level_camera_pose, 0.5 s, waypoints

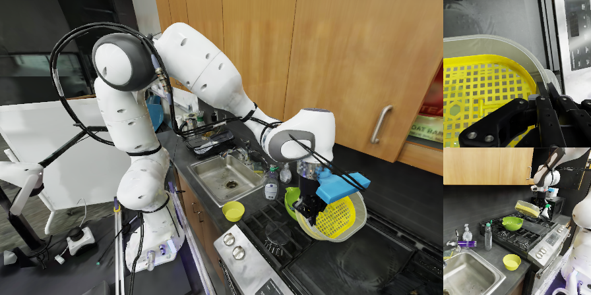R 253 472 382, 7 99 -15, -93 1 -36, 6. Camera 763, -2 46 89, 100 5 0
R563618345507599485407501464006

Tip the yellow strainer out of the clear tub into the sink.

R556609362494599509411499455000
